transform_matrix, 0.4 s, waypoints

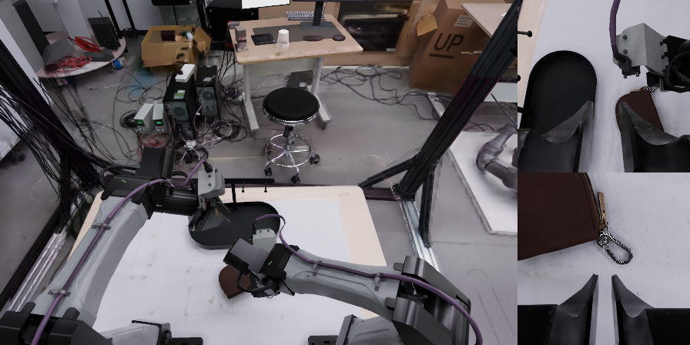R 142 -22 64, 37 8 -92, 13 -99 -4, 12. L 248 65 248, 12 -89 -44, -99 -12 -3, 24. Camera -92 -13 809, 65 0 -76, -1 -100 -1
right matrix: 0.919 0.127 0.374 0.142 0.103 -0.991 0.084 -0.022 0.381 -0.039 -0.924 0.064; gripper: 0.012
left matrix: 0.023 -0.992 0.121 0.248 -0.443 -0.119 -0.888 0.065 0.896 -0.034 -0.443 0.248; gripper: 0.024

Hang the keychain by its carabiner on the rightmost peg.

right matrix: 0.912 0.001 0.411 0.141 0.004 -1.000 -0.005 -0.019 0.411 0.006 -0.912 0.061; gripper: 0.013
left matrix: 0.023 -0.993 0.119 0.248 -0.447 -0.117 -0.887 0.066 0.894 -0.033 -0.446 0.249; gripper: 0.023
